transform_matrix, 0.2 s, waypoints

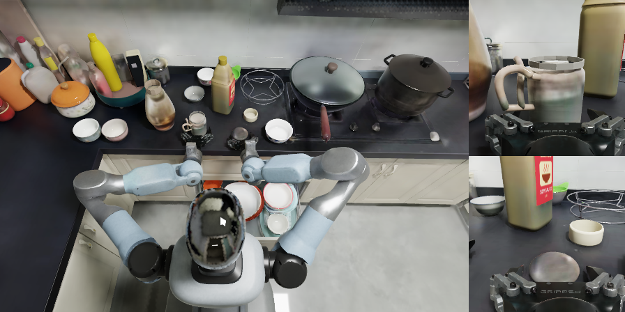R 617 -77 11, 91 16 -39, 17 -99 0, 96. L 644 125 28, 98 0 -19, 0 -100 0, 103. Camera -157 -27 980, 55 -2 -83, 1 -100 3
right matrix: 0.382 0.171 0.908 0.617 0.062 -0.985 0.159 -0.077 0.922 -0.004 -0.387 0.011; gripper: 0.096
left matrix: 0.188 -0.005 0.982 0.644 -0.003 -1.000 -0.004 0.125 0.982 -0.002 -0.188 0.028; gripper: 0.103

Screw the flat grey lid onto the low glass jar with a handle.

right matrix: 0.380 0.163 0.910 0.622 0.065 -0.987 0.150 -0.075 0.923 0.002 -0.385 0.009
left matrix: 0.192 -0.002 0.981 0.644 -0.004 -1.000 -0.002 0.125 0.981 -0.004 -0.192 0.028; gripper: 0.104
